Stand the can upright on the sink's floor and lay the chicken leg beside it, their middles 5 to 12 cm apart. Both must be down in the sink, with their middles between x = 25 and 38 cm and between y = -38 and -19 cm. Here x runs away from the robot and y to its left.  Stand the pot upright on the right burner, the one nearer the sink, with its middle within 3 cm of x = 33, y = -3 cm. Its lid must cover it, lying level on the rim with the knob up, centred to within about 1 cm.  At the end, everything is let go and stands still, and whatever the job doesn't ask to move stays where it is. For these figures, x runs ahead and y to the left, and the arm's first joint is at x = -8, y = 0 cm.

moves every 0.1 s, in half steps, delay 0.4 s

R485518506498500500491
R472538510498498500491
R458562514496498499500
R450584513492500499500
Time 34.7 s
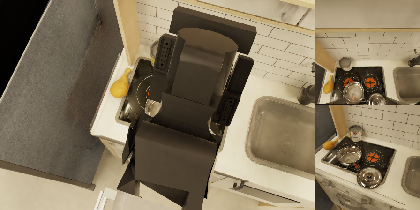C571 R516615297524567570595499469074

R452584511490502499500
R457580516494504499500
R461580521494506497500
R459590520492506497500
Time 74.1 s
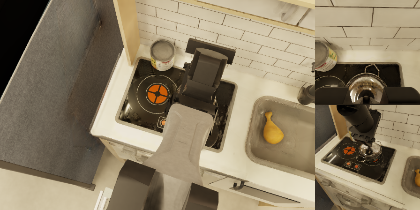C571 R523671314518578560596499471011

R500498500
hold
hold
hold
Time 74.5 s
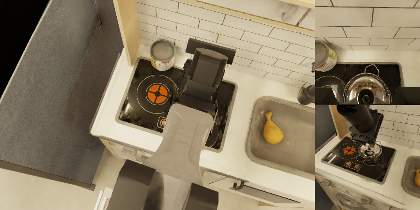C571 R523671314518578560596499471031

R498480502502498500500
R495460505504496499500
R482448514512490498500
R469438522519484495500
R449442535527476494500
R433454545533470495500
R447476531525476495500
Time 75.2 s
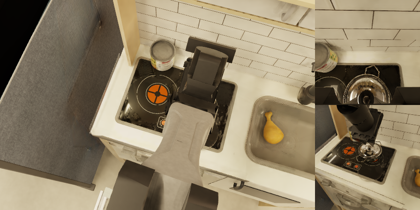C571 R523670314518578560596499472030

R449496529523478497540
R455504532523482497540
R457508534523482495531
R462516527517484496509
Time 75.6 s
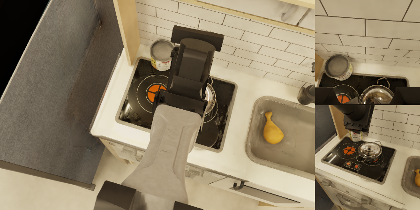C571 R515662321514569571598500481030

R471526520512486498500
R482528514510490497500
R484528512508490499500
R483528508506490499500
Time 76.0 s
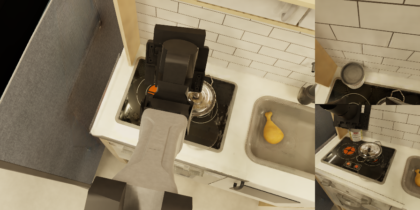C571 R508661327508560580599501489073

R483524506506490499500
R483524504504490499500
R484526502504490499500
R484528500502490498500
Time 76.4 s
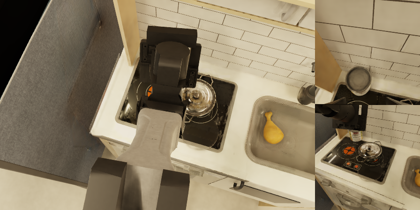C571 R506664330506555583600501493073

R486524496500492498500
R489522492498492498500
R492518489498494498500
R494520487498494498500
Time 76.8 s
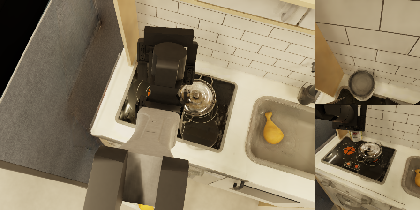C571 R504665333503552585600501495073

R494522485496494497500
R494524485494496497500
R496520487494496499500
R497512492
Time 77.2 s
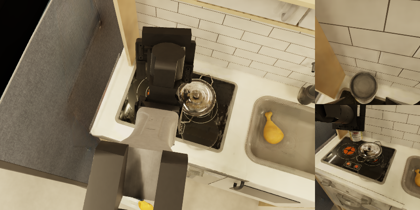C571 R503665334502550587600501496073

R499506496
R500502498
hold
hold
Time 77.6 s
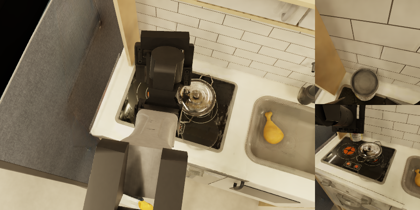C571 R502667333501551586600501498073

R502500516
R501500535
R502500555
R500494569
R499498561
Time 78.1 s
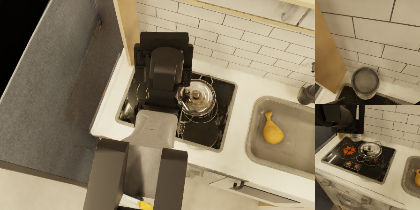C571 R502668332501552586600500499073

R499508546
R501528522
R503540508
R503528507
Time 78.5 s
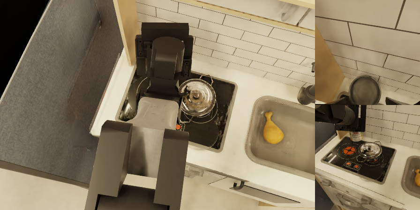C571 R502669340500551586600500500073

R503506510
R504488513506504499500
R504484513508504499500
R503486510506504499500
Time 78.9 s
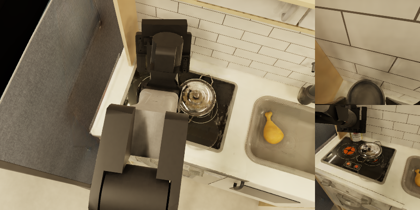C571 R502675342499554584600501500073

R503488508504504499500
R503492507504504499471
R503492505502504500471
R503492505502502500483
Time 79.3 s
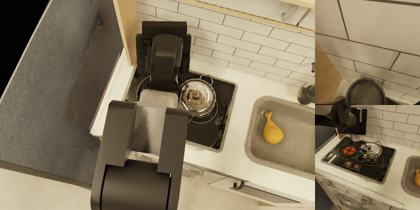C571 R502676343499554584600501500073

R505492505502502500485
R505494505502502500485
R503494505502502500485
R504472499
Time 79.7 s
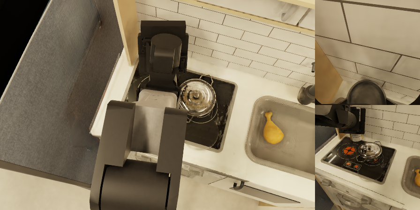C571 R502676343500553585600500500060

R505452495
R509434481500504500490
R510416469
R521416450498504500490
R534432432492506501490
R550458420486506502490
R557478415481506503490
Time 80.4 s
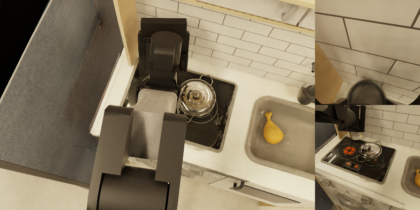C571 R502671343501552586600500499060

R553488415479504503490
R548494416479500503490
R548496418479498503490
R550496418481498503490
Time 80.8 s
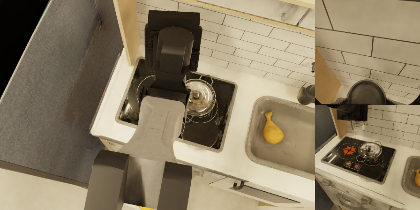C571 R509656337506549587600500493060

R527502437486496502490
R527506439486494502490
R533510438488494502490
R544508432487494504490
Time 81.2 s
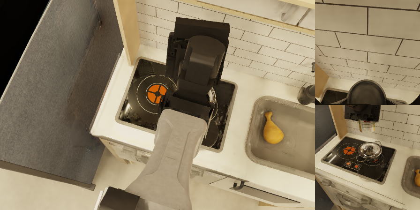C571 R520653327512554583599500486060

R539504441492496503490
R536504447493494503490
R536508449496492501490
R542510443495492503490
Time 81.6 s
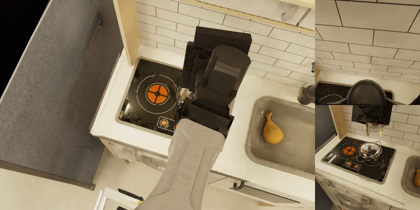C571 R529652320514558581599500483060

R533510450495494503490
R535512452496492501490
R534516456498490502490
R545522454499490504490
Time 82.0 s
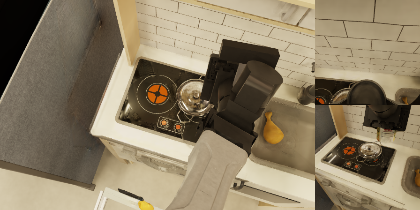C571 R539652313517559579598500480060

R534522460497492504490
R537530465497492504490
R541528469500490502490
R551528467504490503490
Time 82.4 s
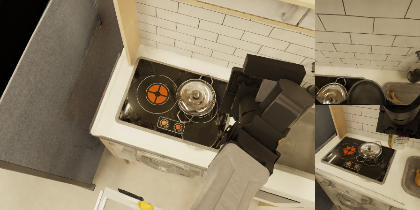C571 R549653306519558579597499477060

R546516476504492501490
R551508481507492497490
R556506488511490495490
R567512485511490495490
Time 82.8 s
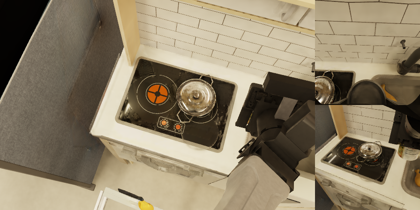C571 R557657299520560578597501475060

R553512485509492495490
R551516483509492495490
R552518489511490495490
R564526489511490495490
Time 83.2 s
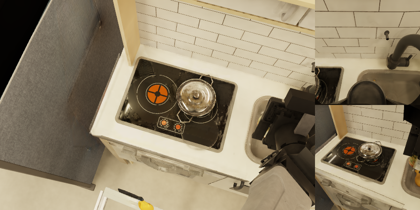C571 R567661294520559578596502473060

R552520489509492495490
R548526491509494495490
R547532499509492493490
R559544500511492493490
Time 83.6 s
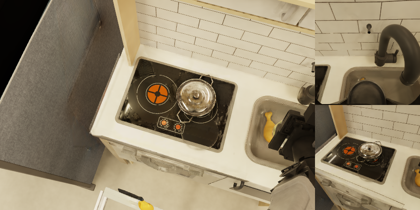C571 R576666290522557579596503472060

R542534500509492495490
R536540499507496495490
R531536508507494493490
R532540517509494491490
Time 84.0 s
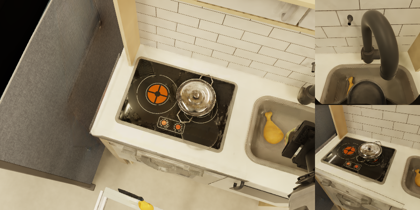C571 R585672287523556580596503471060

R526540516507494495490
R517528510507494495490
R514518512507494495490
R512512514507494495490
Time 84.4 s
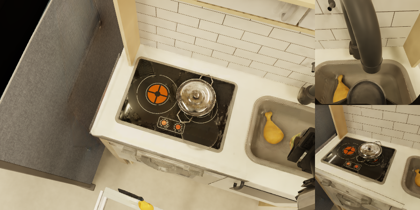C571 R591681286524554580595503469060

R510512514507494497490
R506514513506496499490
R500516512504496501490
R500516512504496501490
